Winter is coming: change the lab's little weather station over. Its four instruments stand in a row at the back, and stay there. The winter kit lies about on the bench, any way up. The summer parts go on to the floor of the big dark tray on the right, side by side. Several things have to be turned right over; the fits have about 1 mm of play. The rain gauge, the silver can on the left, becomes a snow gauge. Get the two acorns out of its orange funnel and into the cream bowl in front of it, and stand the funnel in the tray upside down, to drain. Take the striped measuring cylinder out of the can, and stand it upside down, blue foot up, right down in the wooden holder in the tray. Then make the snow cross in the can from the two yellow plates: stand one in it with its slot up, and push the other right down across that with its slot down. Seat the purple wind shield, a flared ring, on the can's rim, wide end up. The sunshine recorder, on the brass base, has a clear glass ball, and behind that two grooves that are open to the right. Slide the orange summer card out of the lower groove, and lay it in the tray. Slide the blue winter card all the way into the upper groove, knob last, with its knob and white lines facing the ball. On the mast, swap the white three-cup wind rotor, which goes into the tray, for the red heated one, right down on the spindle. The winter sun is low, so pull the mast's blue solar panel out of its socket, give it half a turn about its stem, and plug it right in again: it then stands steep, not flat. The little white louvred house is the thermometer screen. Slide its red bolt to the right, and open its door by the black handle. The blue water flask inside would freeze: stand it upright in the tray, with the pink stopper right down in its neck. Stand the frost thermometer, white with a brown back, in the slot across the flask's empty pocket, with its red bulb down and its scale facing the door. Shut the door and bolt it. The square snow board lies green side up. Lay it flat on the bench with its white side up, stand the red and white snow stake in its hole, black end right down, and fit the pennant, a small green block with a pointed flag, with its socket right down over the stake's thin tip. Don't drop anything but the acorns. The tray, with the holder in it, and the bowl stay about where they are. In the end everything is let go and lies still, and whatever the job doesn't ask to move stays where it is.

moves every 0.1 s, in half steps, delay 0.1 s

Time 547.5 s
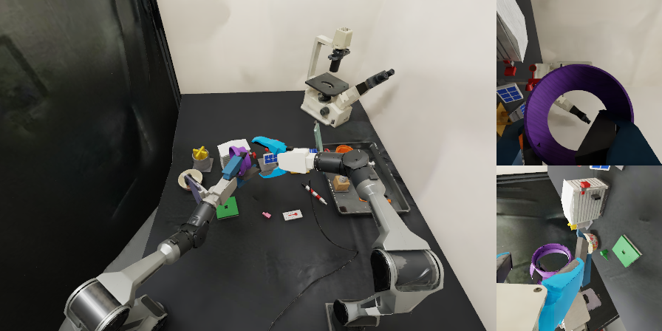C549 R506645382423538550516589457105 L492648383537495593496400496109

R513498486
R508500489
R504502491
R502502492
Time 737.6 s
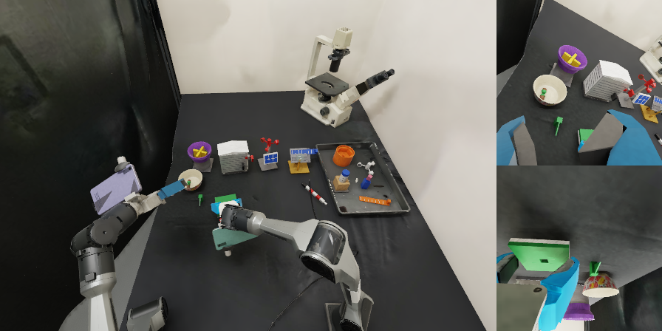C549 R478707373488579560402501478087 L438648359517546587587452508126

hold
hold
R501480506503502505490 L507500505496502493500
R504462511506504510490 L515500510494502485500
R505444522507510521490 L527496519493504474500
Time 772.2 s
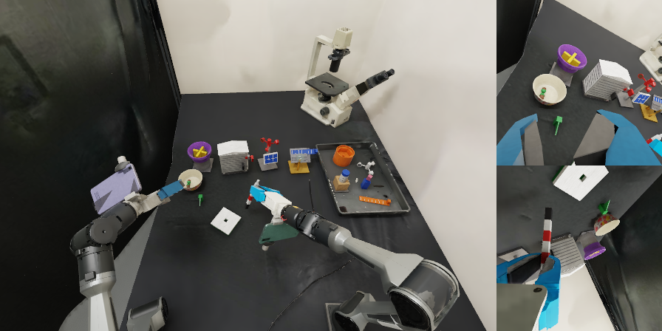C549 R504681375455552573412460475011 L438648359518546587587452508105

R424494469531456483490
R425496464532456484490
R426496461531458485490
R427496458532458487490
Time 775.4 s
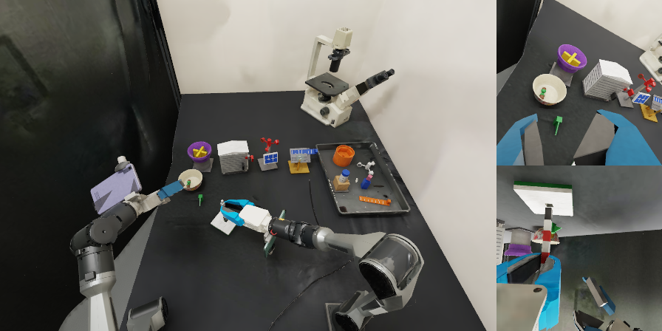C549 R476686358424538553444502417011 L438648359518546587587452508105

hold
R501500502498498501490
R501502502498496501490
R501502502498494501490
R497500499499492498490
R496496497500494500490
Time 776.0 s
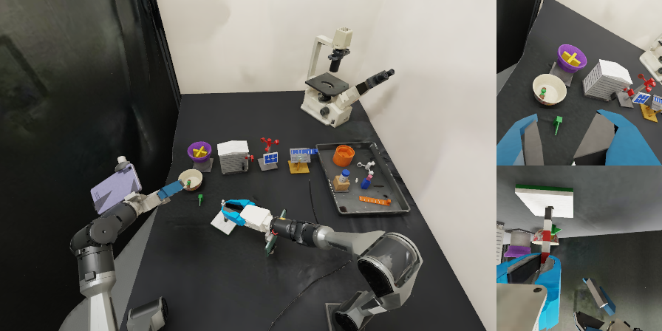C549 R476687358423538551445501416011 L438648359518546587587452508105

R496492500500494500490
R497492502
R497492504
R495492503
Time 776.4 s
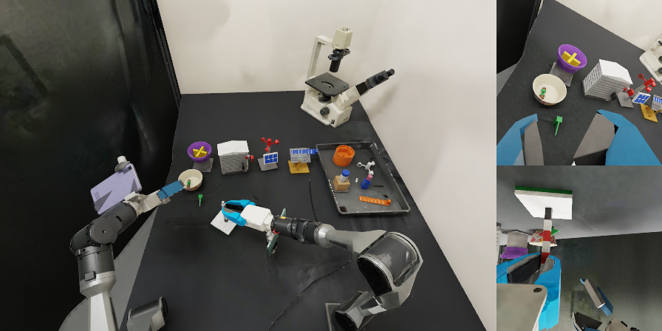C549 R476687358422539549447501415011 L438648359518546587587452508105

R496490505
R496494505
R496496505
R496498505
R498500505
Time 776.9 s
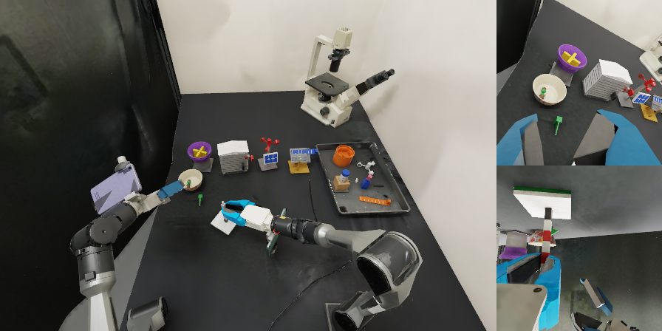C549 R476687357422539548448500415011 L438648359518546587587452508105

R499502507
R501506506
R501508506
R503512505
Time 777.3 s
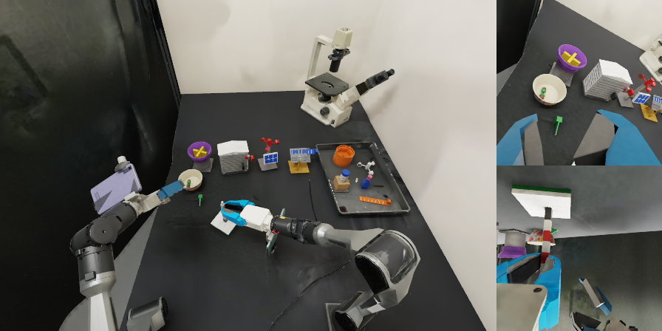C549 R476687358421538548448500414011 L438648359518546587587452508105

R503514505
R505518504
R505518502
R507518501
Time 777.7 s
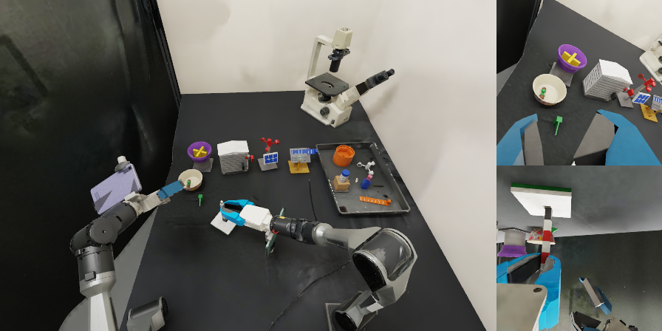C549 R475687358420537548448501414011 L438648359518546587587452508105

R507518501
R507518501
R507518501
R507518501
R507518501
R507518501
R507516501
R507516501
R507516501
R507516501
R507516501
R507510501
R506502499
R504498500
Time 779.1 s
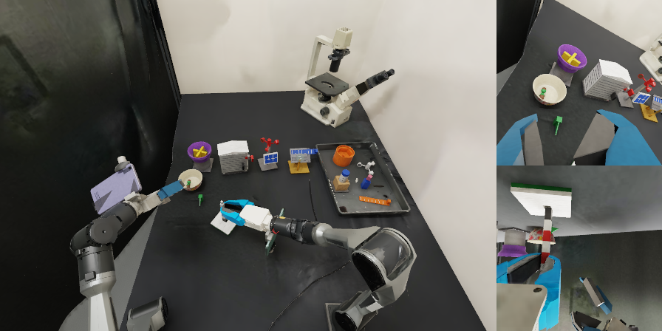C549 R475687358420536548448500415011 L438648359518546587587452508105

R504492500
R504488500
R502484499
R500484500
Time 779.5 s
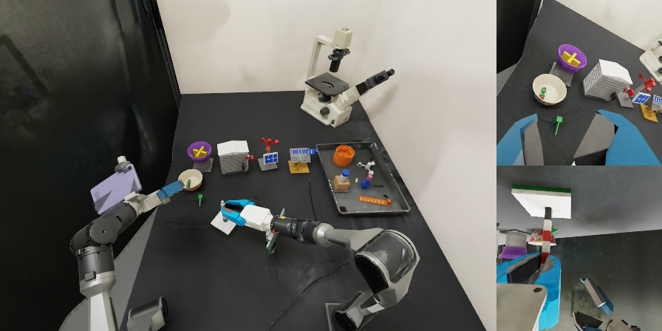C549 R476687358421538548447499415011 L438648359518546587587452508105

R498484501
R497486502
R497486502
R497486502
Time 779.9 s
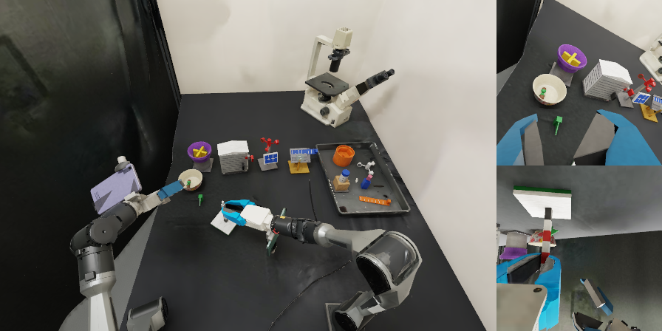C549 R476687358422539548447500415011 L438648359518546587587452508105

R497486502
R496486500
R497486502
R496486500
R496486500
R496486500
R497486502
R497486502
R496486500
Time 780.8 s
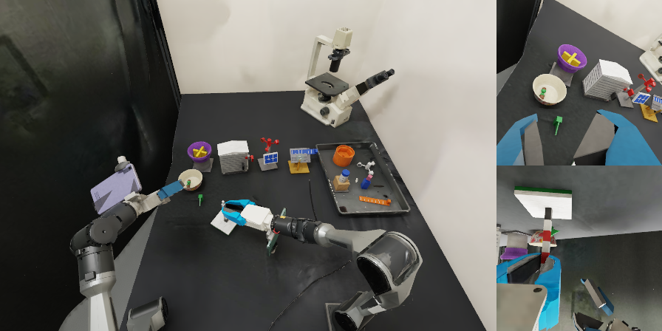C549 R476687358422539548447500415011 L438648359518546587587452508105

R496486500
R496486500
R496486500
R496486500
R494486501
R494486501
R494486501
R494486501
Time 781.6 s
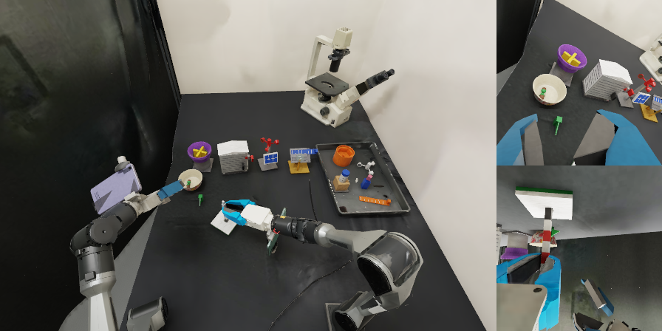C549 R477687358422540549447500415011 L438648359518546587587452508105

R496486500
R496486500
R496486500
R494486501
R494488501
R493488499
R493488499
R494488501
R494488501
R494488501
R494488501
R494488501
R494488501
R494488501
R494488501
R494488501
R494488501
R496488500
R496488500
R496488500
R496488500
R496490500
R496490500
R495490498
R495490498
R496490500
R497492502
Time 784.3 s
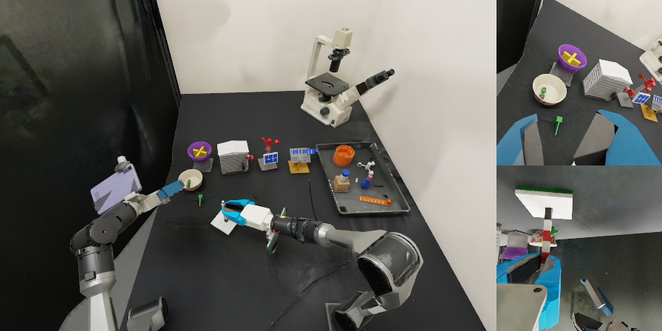C549 R476687358422539549447501415011 L438648359518546587587452508105

R498492501
R498492501
R498492501
R498492501
R498494501
R498492501
R498494501
R498494501
R498494501
R498494501
R498494501
R498494501
R498498501
R497502499
R497506499
R499510498
R499516498
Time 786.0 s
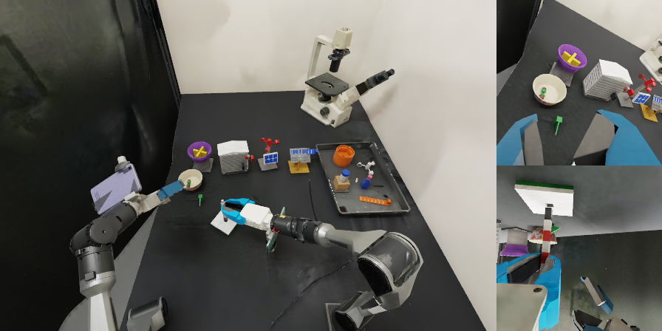C549 R476686358422538549447501415011 L438648359518546587587452508105

R501520497
R500522496
R502524495
R502526495
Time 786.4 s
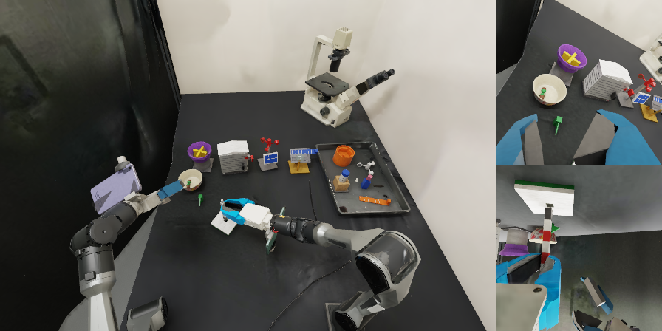C549 R475686359421537549448502415011 L438648359518546587587452508105

R503528494
R503526494
R503522494
R503520494
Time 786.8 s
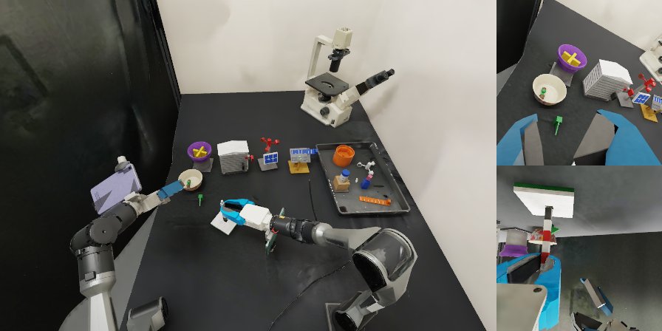C549 R475687359421537549448502415011 L438648359518546587587452508105

R505520493
R505520493
R503520494
R503520494
R505520493
R503520494
R503520494
R505520493
R505520493
R503520494
R504518491
R504516491
R504514491
R504510491495498498490
R506510490
R507508492
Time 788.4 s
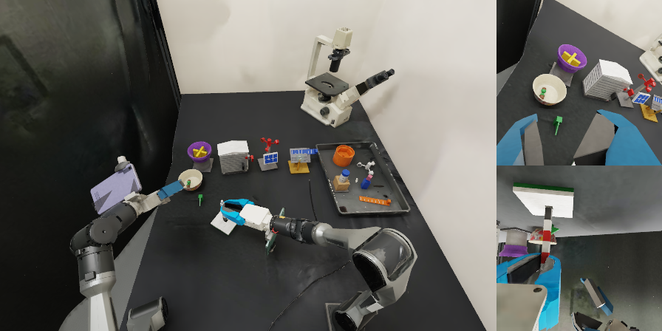C549 R475687359421537549448501415011 L438648359518546587587452508105

R505508493
R506508494
R507508496
R509508495
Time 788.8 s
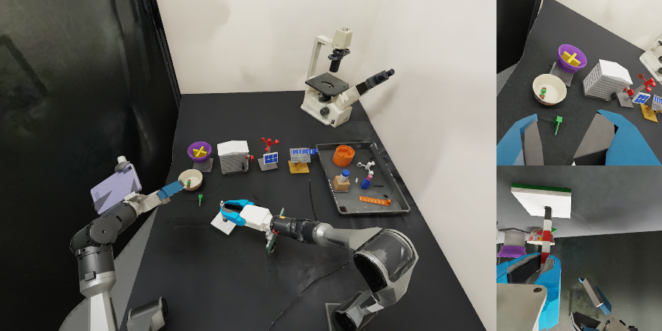C549 R475687358421537548449501414011 L438648359518546587587452508105

R509510495
R509510495
R510512497
R511512496
R510512494
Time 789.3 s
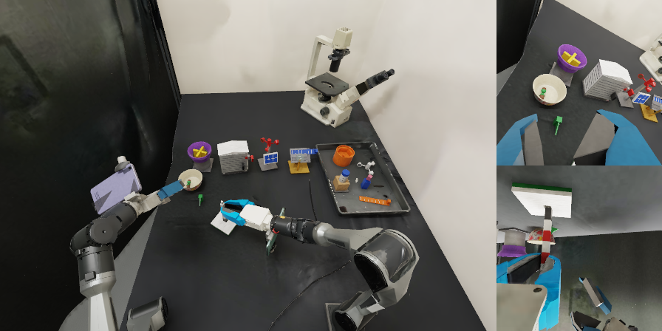C549 R475687358421537548449501414011 L438648359518546587587452508105

R508510493
R505510493
R506510494
R506510494
R506510494
R506510494
R506510494
R506508494
R504506495
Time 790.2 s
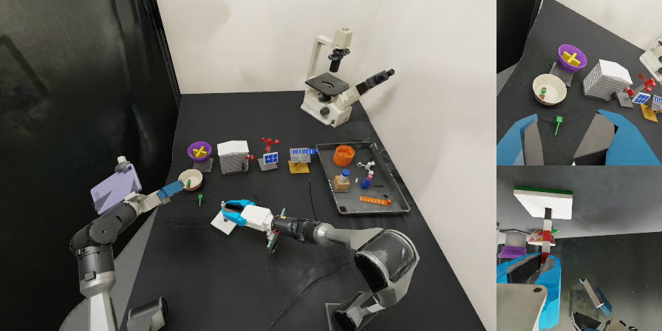C549 R476688358421538548448501414011 L438648359518546587587452508105

R503506496
R503506496
R503506496
R503506496
R501506497
R501506497
R501506497
R501506497
R501506497
R501508497
R503508496
R503510498
R503512498
R502514499
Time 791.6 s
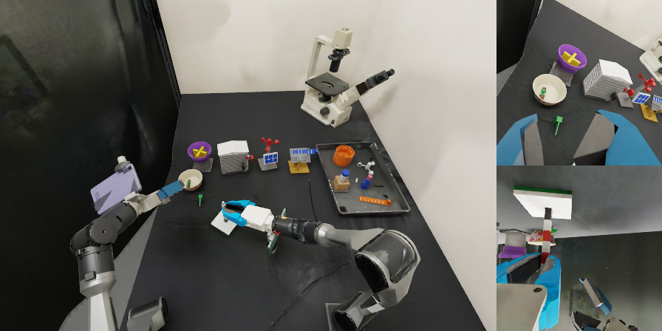C549 R476688357421538548449500414011 L438648359518546587587452508105

R502514499
R503516501
R503518501
R503520501
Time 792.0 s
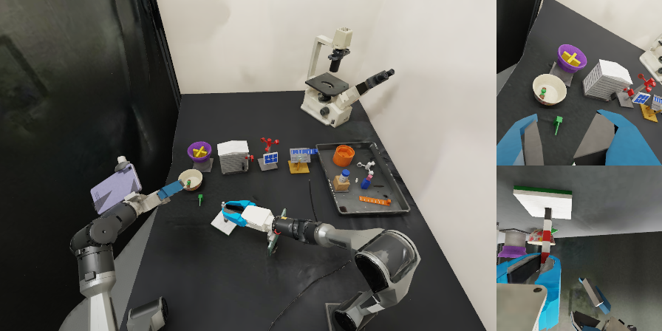C549 R476687357420537548449501414011 L438648359518546587587452508105

R501524502
R501524502
R501526502
R502526499
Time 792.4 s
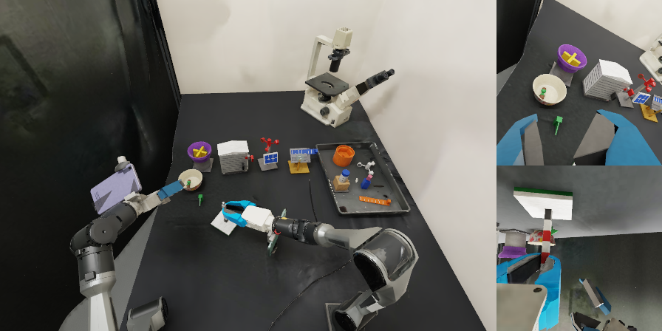C549 R477689357420537548449501414011 L438648359518546587587452508105

R500520500
R500516500
R498512501
R498510501
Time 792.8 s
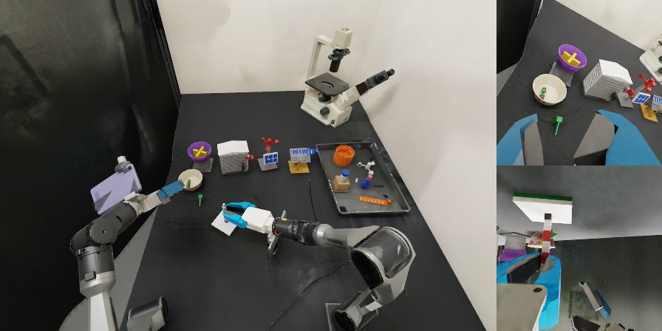C549 R477690357421538548449501414011 L438648359518546587587452508105

R498510501
R498510501
R498510501
R498508501
R498510501
R498506501
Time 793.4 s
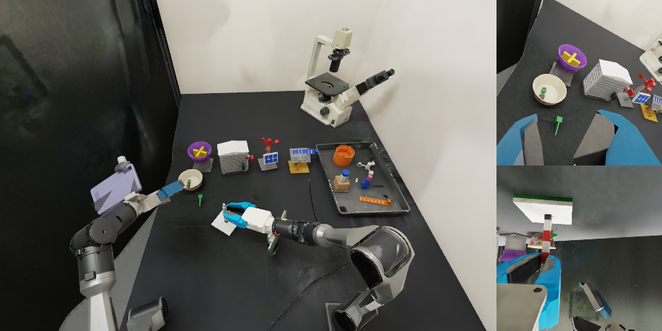C549 R477691357421538548449501414011 L438648359518546587587452508105

R498506501
R500506500
R500506500
R498506501
R498508501
R500508500
R500506500
R500506500
R500506500
R500506500500502500519
R497508499500500500519
R506502494500500500513
R515496490
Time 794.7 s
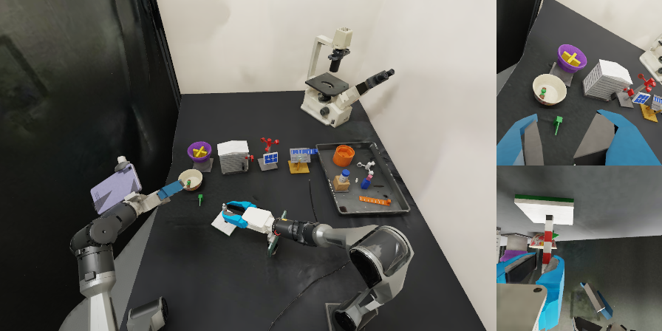C549 R477691358421538548448500415028 L438648359518546587587452508105

R520490482
R521482484
R517482486
R513486490
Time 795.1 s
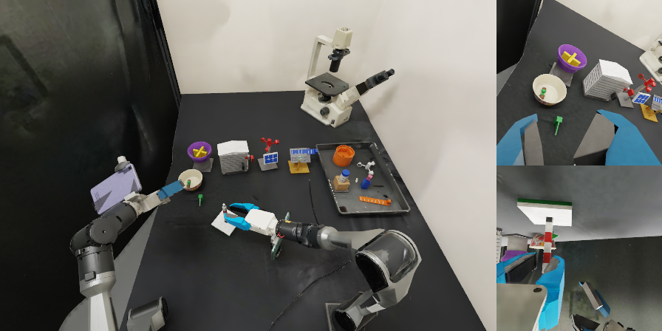C549 R480690355421538548448500414028 L438648359518546587587452508105

R513490490
R513488490
R513488490
R516488491
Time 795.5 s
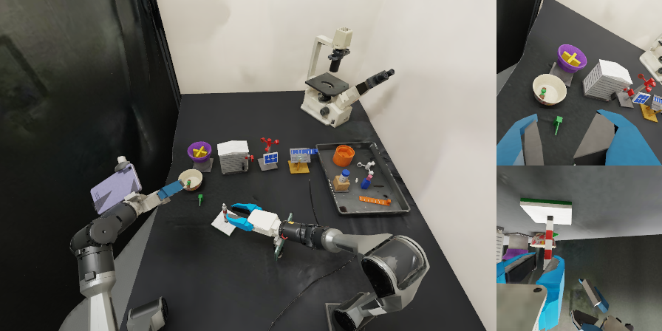C549 R482689354421538548448500414028 L438648359518546587587452508105

R512492493
R507494496
R503494498
R502496499
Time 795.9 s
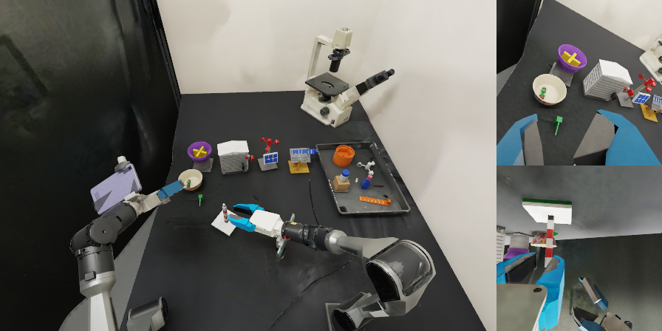C549 R483688353421538548448500414028 L438648359518546587587452508105

R502496499
R502496499
R502496499
R502496499
R502496499
R502494499
R500494500
R500496500
R500496500
R500496500
R500496500 L501518506494500501500
R500496500 L503534514488502502500
R501496502 L505558525478504505500
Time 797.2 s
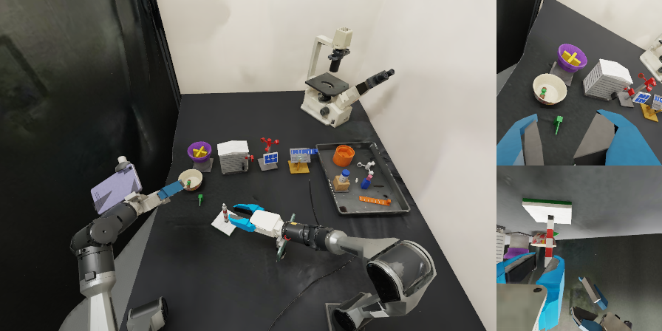C549 R484688353421538548448500414028 L438648359518547587588452508105

R500496500 L504574532471504509500
R500496500 L500560525478502505500
R500496500 L502562524478502510491
R500496500 L507570528476504511491
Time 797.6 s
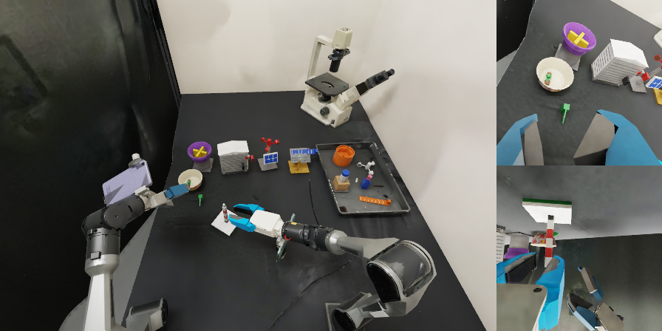C549 R484688353421538548448500414028 L439659362518559578590457511103

L505552522483502510482
L505560525482502512482
L508568527479504516482
L508554523483504511482
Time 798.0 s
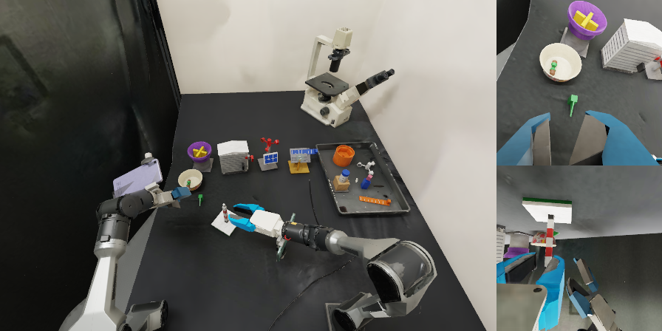C549 R484687353421538548448500414028 L441668366516569571593465513079

L510560522481504515482
L514566524481506520482
L512552521485506515482
L512560521485506518486
